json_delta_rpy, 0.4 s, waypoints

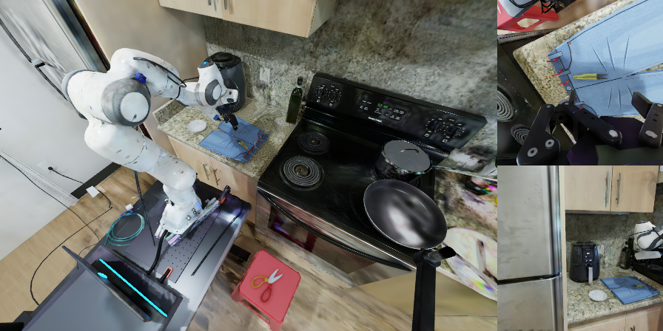R 429 -38 167, 12 -20 -97, 47 87 -12, 88. Camera -260 -488 881, 54 27 -80, 44 -90 -1

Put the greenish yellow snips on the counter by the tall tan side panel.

{"arm": {"position": {"x": 16.3, "y": -17.4, "z": -27.0}, "rotation": {"roll": 8.6, "pitch": 0.2, "yaw": -35.4}}}
